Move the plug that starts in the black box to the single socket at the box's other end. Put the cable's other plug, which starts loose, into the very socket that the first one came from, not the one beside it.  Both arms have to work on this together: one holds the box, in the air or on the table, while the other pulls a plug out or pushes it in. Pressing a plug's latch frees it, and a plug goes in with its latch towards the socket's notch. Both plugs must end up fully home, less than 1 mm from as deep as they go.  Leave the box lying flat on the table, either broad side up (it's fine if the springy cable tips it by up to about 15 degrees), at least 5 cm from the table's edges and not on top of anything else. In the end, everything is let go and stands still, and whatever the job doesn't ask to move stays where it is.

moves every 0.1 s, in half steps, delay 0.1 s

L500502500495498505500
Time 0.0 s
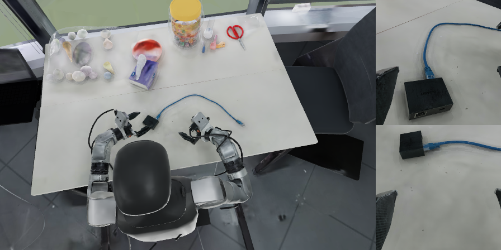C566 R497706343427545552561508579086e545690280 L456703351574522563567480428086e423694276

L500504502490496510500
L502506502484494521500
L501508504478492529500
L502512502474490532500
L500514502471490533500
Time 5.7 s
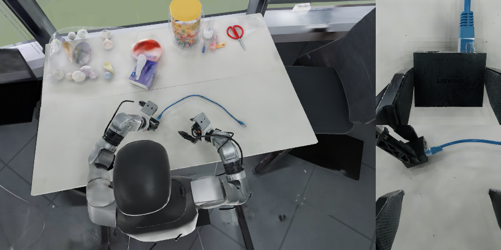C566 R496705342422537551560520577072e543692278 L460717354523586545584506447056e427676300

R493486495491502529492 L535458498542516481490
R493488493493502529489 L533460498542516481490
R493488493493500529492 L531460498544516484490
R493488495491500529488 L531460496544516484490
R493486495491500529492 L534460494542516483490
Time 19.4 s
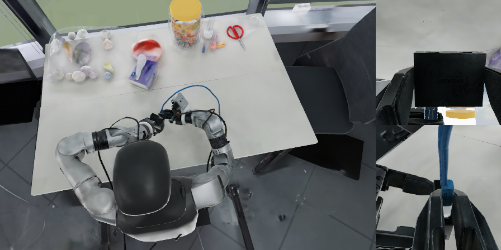C566 R472690348408529528538539584007e533688302 L470700346529572563408502540056e416651300

R498520487492498497494 L504496501
R498520487491498494494 L504496503
R498520487493498495494 L504496501
R498518487492498497494 L504496501
R498514489494498497494 L504494503
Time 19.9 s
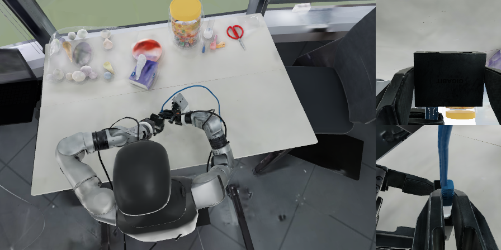C566 R472690348409529528538539584007e533688302 L470700345529572563408502540056e416651300

R498512491494498497494 L503492505
R498512491494498497494 L503492505
R497512493494498497494 L503492505
R497512493494498497494 L503492505
R497512493494498499494 L503492505
R498512491494498499494 L504494503
R498512491494498497494 L504494503
R498514491494498497494 L504496503
R498514491494498497494 L502496502
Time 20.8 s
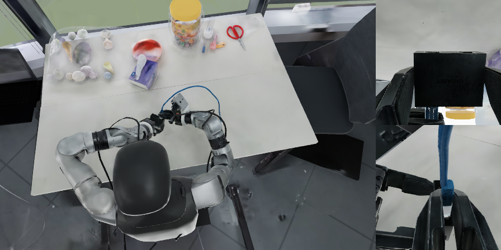C566 R472690348409529529538538584007e533688302 L470700345529572563408502540056e417651300

R498514491494496497494 L502496502
R498514491494496497494 L502496502
R498514491492496497494
R499516492492498497494
R500516490492498497494
R500516490492498497494
R500516490492498497494
R501506494492498497494
R502496498492498497494
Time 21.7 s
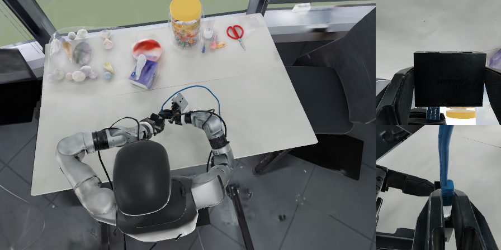C566 R472689348409529528538538584007e533688302 L471700345529572563408502540056e417651300

R504490503492498497494
R504488503494498499494 L496504497
R502490500 L495508495
R500490500 L493510495
R500494500 L493512495
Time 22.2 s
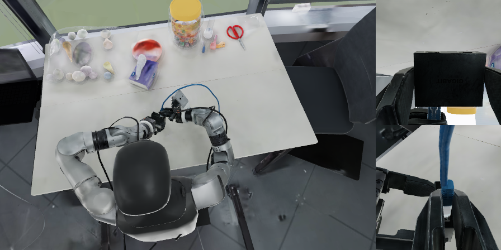C566 R473688349409532527539540583007e533686304 L472698346531570564409503540056e417650300

R498496500 L493510495
R498498498 L495510495
L495510495
L495510495
L495508495
L497508495
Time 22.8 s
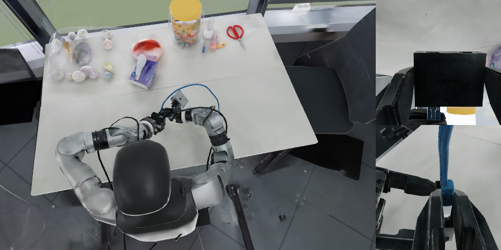C566 R473688348409533526538541583007e532686304 L471698346530570564408503540056e417650300

R499492504 L497508495
R501488506 L497508495
R501488506 L497508495
R501490504 L499508496
R501494504 L499506496
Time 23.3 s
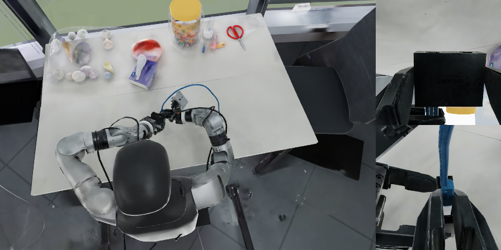C566 R473689348409533525538541583007e532686304 L471698346530570564408503540056e417650300

R499494504 L499506496
L500504498
hold
hold
hold
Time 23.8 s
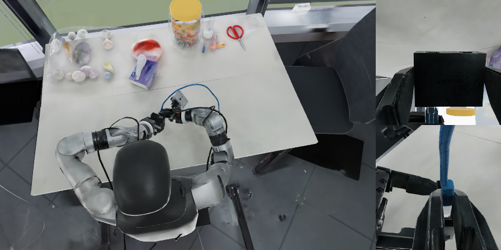C566 R473688348409532526538541583007e533686304 L471699346530571564408502540056e417650300

R502500500
R504500501
R502502500
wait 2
R500504498
R500506498
R500508498
R500508498
R499508496
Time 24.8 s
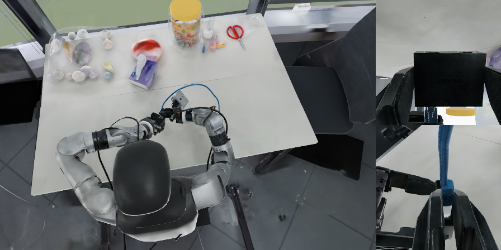C566 R473688349409532526538541583007e533686304 L471699346530571564408502540056e417650300

R499506496
R499506496
R498504498
R498504498
R498504498
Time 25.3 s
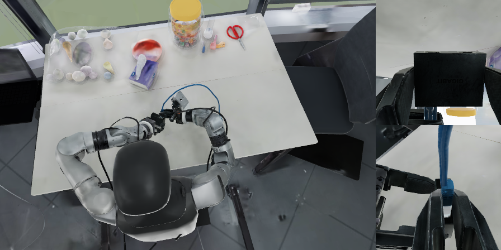C566 R473689348409532526538541583007e533687304 L471699346530571564408502540056e417651300

R498504498
R500504498
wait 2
R500506498
R498508498
R499512496
R499514494
R499510496
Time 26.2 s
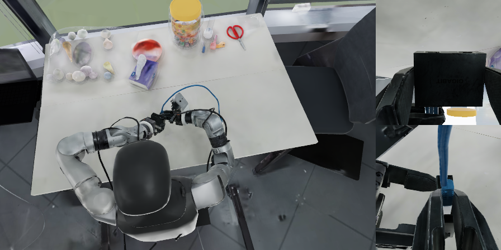C566 R472691347409532525537541583007e533687303 L471699346530571563409503540056e417651300

R497510495
R498508498
R498508498
R500506498
R500506498
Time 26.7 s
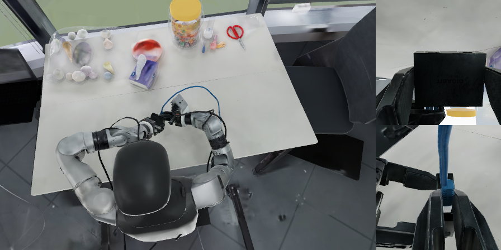C566 R472691347409531526537540584007e533688302 L471699346529571564408502540056e417651300

R500506498
R500506498
R500506498
R500506498
R500506498
R500504498
R500504498
R500504498
hold
R502502500498500500515
R500502500498500500515
R500500500500500500512
R500496500
R498494498
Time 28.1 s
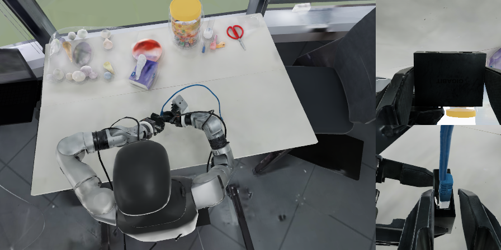C566 R472693347409533526539541583020e533688301 L471699346529571563408502540056e417651300

R498494500
R498496500
R511490498
R521486496
R547478486504498501500 L496496501
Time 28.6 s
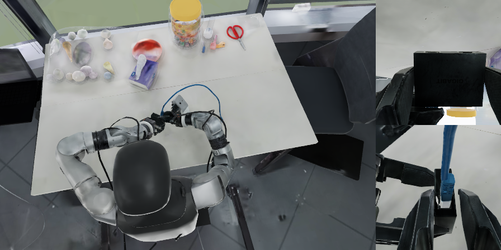C566 R473692346409533525538541583021e534688301 L471699346530571564408503540056e416650300

R564472481510496500500 L490498498500500500490
R554472485512496500500 L491500496
R552472483518494499512 L484488497505500497490
R557474476522492500512 L478472498512502492490
R572476473525492496507 L469460500516502489490
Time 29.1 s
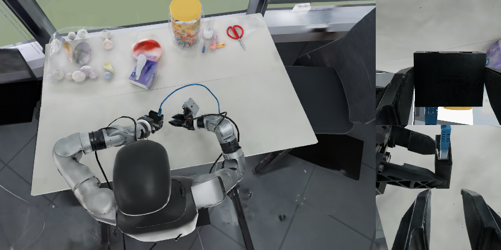C566 R487691340409535522535536586031e544685295 L467694348530566569407503538056e414649297

R569482480531490496506 L467454500519504487490
R569492488534488494505 L465448502521504486490
R560498497534490494500 L467452502519504487490
R553508508530492493500 L474458499517504487490
R545512512527494495500 L480466500514504488490
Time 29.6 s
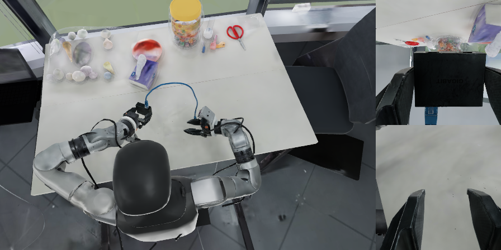C566 R500692335408535519527520594036e551682285 L459681350537550578408507539056e406646288

R540518513523494494500 L480472500512504490490
R533516510520496493500 L486478499507504493490
R527514509515496495500 L486486497505502495490
R519508508513498496500 L492496497
R517506507511500498500 L492498497503502496490
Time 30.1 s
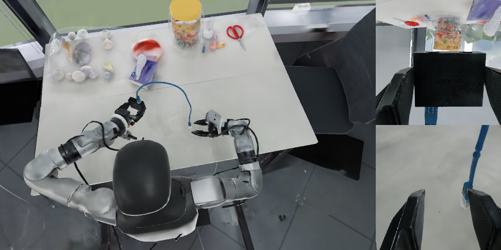C566 R505696336409536519524509597036e552682283 L455674351540541582409508540056e403644283

R517506507511500498500 L494504497
R519508508511500498500 L490502498500500498490
R519508508511498496500e506490499 L494502497500502498490
R519508508511498496500e508488499 L490500498500500498490
R517504505509500498500 L492504499
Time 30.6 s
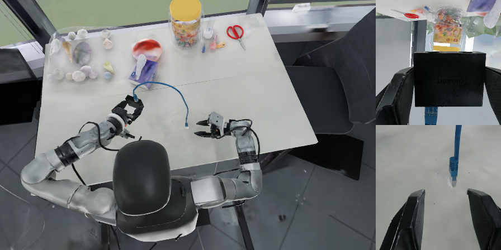C566 R509699336409538518521504598036e552682283 L454671351541536584409509541056e403644281

R511498506508502501500 L496510497
R507494505 L498512498
R505492507 L496514497
R505492507 L496514497
R505492507 L496514497
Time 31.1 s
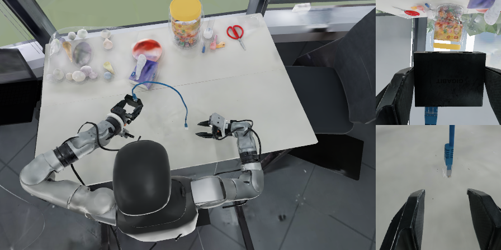C566 R509700336409537518521502598036e553681283 L453670351542536583409509541056e402644280

R505494507 L496514497
R505496505 L498510498
R504496503 L498508498
L500504500
L500504500
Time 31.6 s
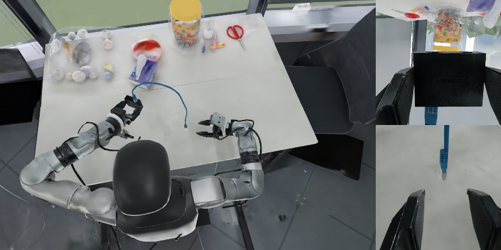C566 R510699337409537520522501598036e553681283 L453672351541537583409509541056e402644280

hold
hold
hold
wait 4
R487504504498498498500
R474510507497494495500
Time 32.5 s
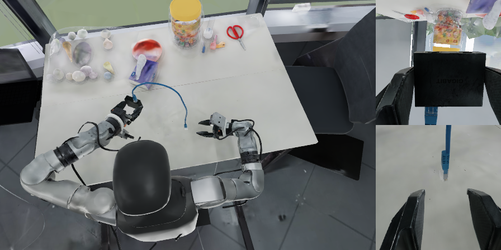C566 R510699337409537520522501598036e552681284 L453672351541538583409509541056e402644280

R464514508497492493500
R466516506497492493500
R471516505497494493500
R477512506499496496500
R479510504499496496500
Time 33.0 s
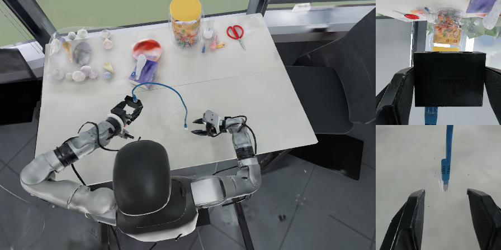C566 R504701339410540516518501598036e551682287 L453672351541538583409510541056e402644280

R481508505
R481508505499496496500
R479508504499496496500e497494516
R483508503499496496500e499494514
R488504500
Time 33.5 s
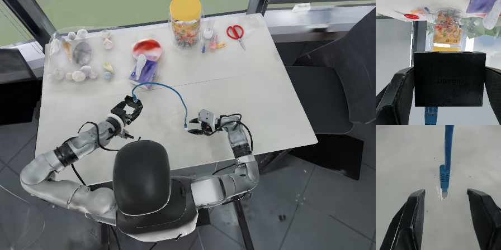C566 R501703340411543514516502599036e550682289 L453672351541538583409510541056e402644280

R492500501
R496498501
R496498501
R496498501
hold
hold
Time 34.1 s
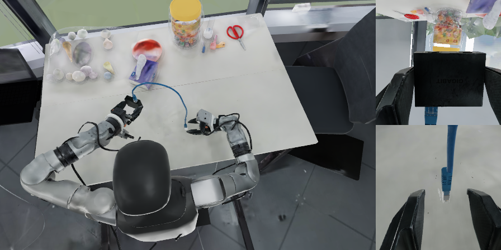C566 R500703340411544513515502599036e550681290 L453672351541538583409510541056e402644280

hold
hold
R492504501498494498491
R487508502499490494491
R487514502498490491495
R494516499497494493500
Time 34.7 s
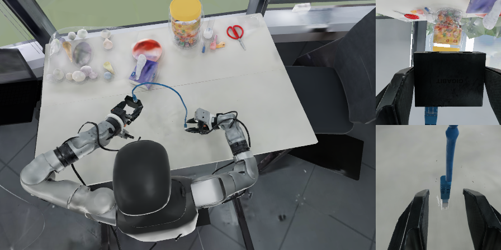C566 R498703341411545509511501599029e549681292 L453672351541538583409510541056e402644280

R492514499497496495494
R490512500498498498494
R487512502
R492510501
R496506501500500498477
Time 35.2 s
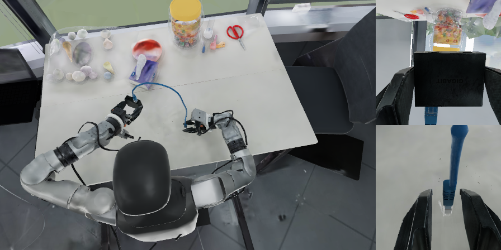C566 R495705340412547506508503600023e548682294 L453672351541538583409510541056e402644280

R500504502500500498477
R500502500500500498490
R500502500500500498494
R500502500500500498494
R500502500500500498494
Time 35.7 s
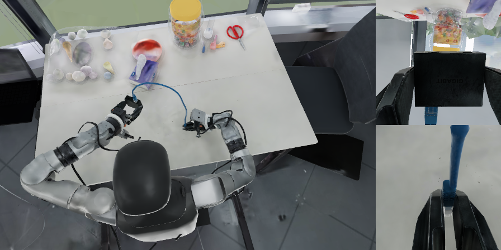C566 R495705340412547506509503600007e547682294 L453672351541538583409510541056e402644280

hold
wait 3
R498496502499502504494 L502502498496498489490
R495492503499502506494 L504506499492496478490
R491486504496504509494 L509508498486494467490
R489482504496506511494 L513506498485494461490
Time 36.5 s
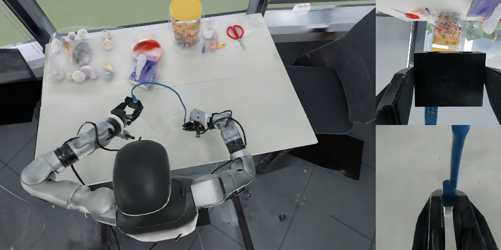C566 R495705341412546507509503600007e547682294 L453674350543538582410520538056e402645280

R487480506496508511494 L514506499483492458490
R487480506498508512494 L512504500484492456490
R487482504496508513494 L510504500484492456490
R487482504496508513494 L510504502484492456490
R489482502496508513494 L510504502484492456490
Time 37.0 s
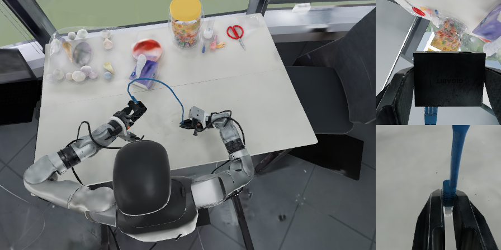C566 R492701342409540511514506599007e546683294 L456677349550535579419551528056e402649280

R489482502496508511494 L512502502484490456490
R489484504496508511494 L510504500483490458490
R489484504494508513494 L512502500483492458490
R489484504494508513494 L513504498484492456490
R489482502496508513494 L513504498482492456490
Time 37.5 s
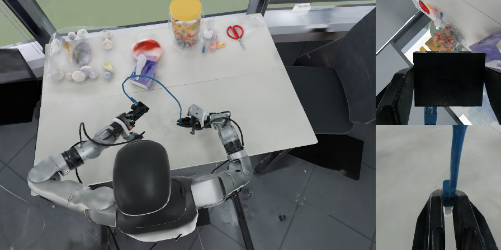C566 R489698343407533515519510598007e545684294 L458679349554530578437577514056e402652281

R489484502496508511494 L510502500484492456490
R489484502496508511494 L513500498484492456490
R489484504494508511494 L512504500484492456490
R489482502494506513494 L510504500484492456490
R489484502496506513494 L510504500484492456490
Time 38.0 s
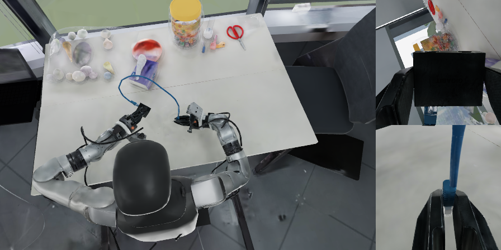C566 R487695344406527520524515596007e544686293 L460682349558524578464593498056e402657281

R487482504496506513494 L508502499483492458490
R487482504496508511494 L510502500483492458490
R489484502496508511494 L510502500483492458490
R487480502496508511494 L512502500484492456490
R489482502496506513494 L510502500484492456490
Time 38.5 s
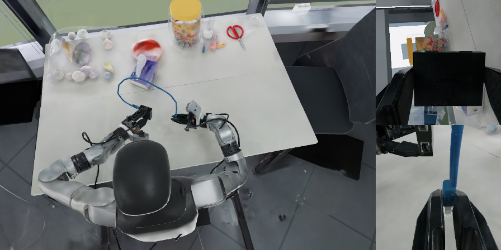C566 R484692345405520524528518594007e543687293 L462684349559519579491598484056e403661282

R489484502496506513494 L512502500484492456490
R489482504496506513494 L511502498484492456490e507536493
R487482502496508511494 L513502498484492456490e507536493
R487482502496508511494 L510500500486492457490
R489482502496506511494 L512496500486492457490
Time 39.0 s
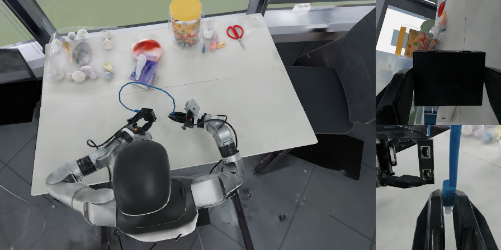C566 R481688346405514529531523592007e541689293 L464687348557513581522593470056e404669281

R491486502496504511494 L511502498484492456490
R492488501496504509494 L511502498484492456490
R490486500498504510494 L511502498484494456490
R492484501498504510494 L511502498484494456490
R492486501498504510494 L511502496484492454490
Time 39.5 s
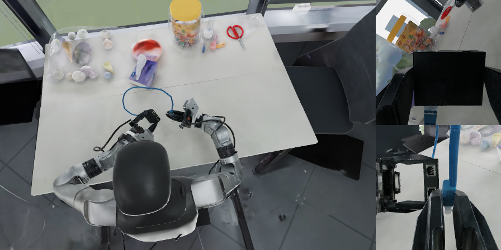C566 R479686347406509532534527590007e539690293 L466690348555507583550577460056e407675280

R492486501499504508494 L511502496484492454490
R490486500499504508494 L511504498484492456490
R492486501496504509494 L509504498484492456490
R490484500498504510494 L511504498482492456490
R490490500498502510494 L509502496485494461490
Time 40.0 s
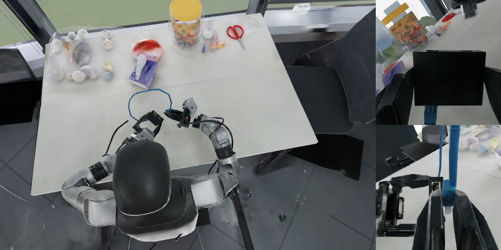C566 R478684347407506536536531588007e537692293 L468693348551502586573552456056e410681278

R488494498501502508494 L509500498486494465490
R488502498501500506494 L503498496494496479490
R489508496 L503496496496498487490
R489514496 L501496496
R493512495 L503496496
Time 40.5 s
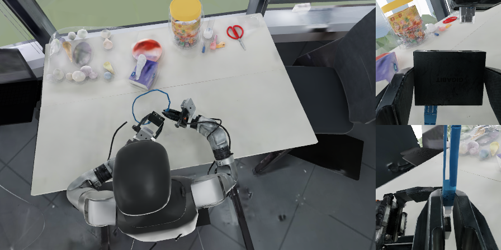C566 R476684347407503537536532588007e536693292 L469694348548501588582535455056e412684277

R494508497 L503496496
R496502497 L503494496
R496500497 L503496496
R497500495 L503496496
R497500495 L502498498
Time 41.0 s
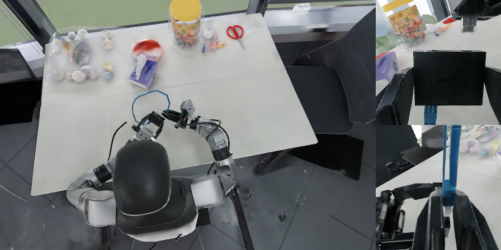C566 R475686347407503537536532588007e535693291 L469694348548500588583534455056e412684277

R496500497
hold
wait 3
R496502497
R493504495
R493506495
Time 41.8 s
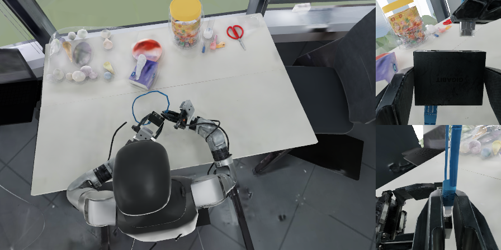C566 R475686347407502537535533588007e535694291 L469694347548500588583534455056e412684277

R495506495
R496506497
R496506497
R498504498
hold
